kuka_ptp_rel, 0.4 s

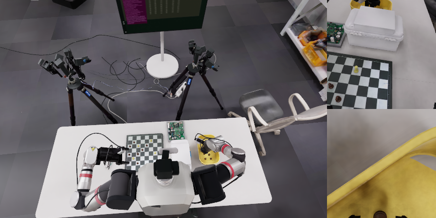R joints -38 -64 60 -75 103 -38 53, 305 -356 35, 10 14 -99, 80 -60 0, 30. L joints 4 51 17 -108 -69 -87 -11, 215 249 293, 1 -85 -53, -98 -10 15, 86. Camera -90 7 1497, 48 -2 -88, -6 -100 -1

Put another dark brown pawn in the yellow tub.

R: PTP_REL {A1 0.46, A2 0.05, A3 -0.68, A4 -0.18, A5 0.26, A6 -0.21, A7 0.03}
R: GRIP(30.3)
